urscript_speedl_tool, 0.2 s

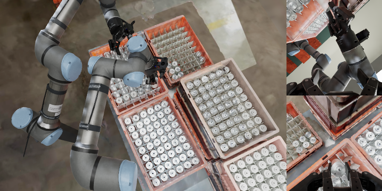R 65 987 404, 30 95 -10, -23 -3 -97, 35. L -85 839 495, 35 -6 -94, 69 -66 30, 88. Camera 1265, 0 95 30, 100 0 0

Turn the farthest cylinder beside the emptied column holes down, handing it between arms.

speedl(in_tool([-0.012, 0.000, 0.035, 0.00, 0.00, 0.00]), a=5) # right
rq_move(254) # right
speedl(in_tool([0.000, 0.000, 0.000, 0.00, 0.00, 0.00]), a=5) # left
rq_move(0) # left
